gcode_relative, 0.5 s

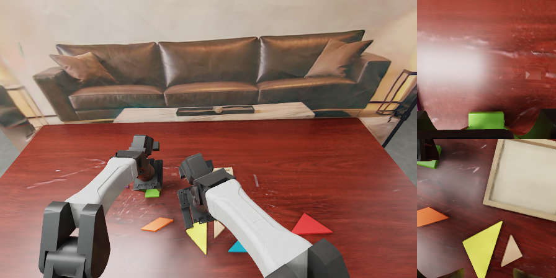R 387 -12 82, 36 14 -92, 31 -95 -3, 69. L 544 182 16, 46 2 -89, 7 -100 1, 44. Camera 72 -33 702, 73 1 -68, 1 -100 -1

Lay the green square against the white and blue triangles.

T1 G91 G1 X4.5 Y-46.8 Z-0.6 A1.6 B0.9 C-12.1 S74.0
T2 G91 G1 X-2.8 Y-10.1 Z55.0 A-1.1 B-5.9 C1.9 S33.6
